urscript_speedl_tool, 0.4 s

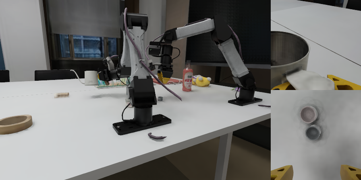R 152 116 781, -12 97 -20, -9 19 98, 50. L -212 98 880, -91 15 40, 40 -3 92, 16. Camera 219, 0 21 98, 100 0 0

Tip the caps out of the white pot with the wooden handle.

speedl(in_tool([0.027, -0.017, 0.044, -0.15, -0.18, -0.24]), a=5) # right
rq_move(120) # right
speedl(in_tool([-0.006, -0.009, 0.034, 0.03, 0.13, -0.23]), a=5) # left
rq_move(253) # left
